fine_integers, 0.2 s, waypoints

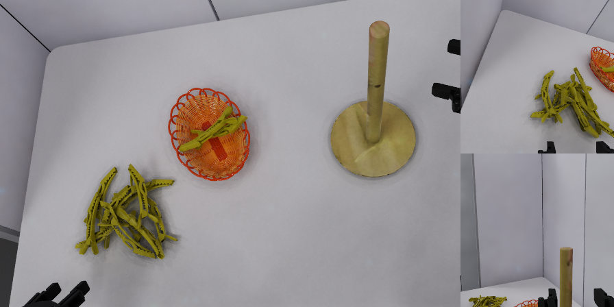R 430 -125 299, 39 92 -8, 92 -40 0, 49. L 213 425 91, 67 -23 -70, 1 -95 32, 57. Camera 144 -12 863, 33 22 -92, 2 -97 -22
42960,-12458,29940,-15749,-10401,-14510,4888,21296,42547,9108,26451,1842,10189,5652

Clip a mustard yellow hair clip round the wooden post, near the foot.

42947,-12457,29911,-15741,-10403,-14518,4772,20946,43356,8785,26156,1825,10572,5728
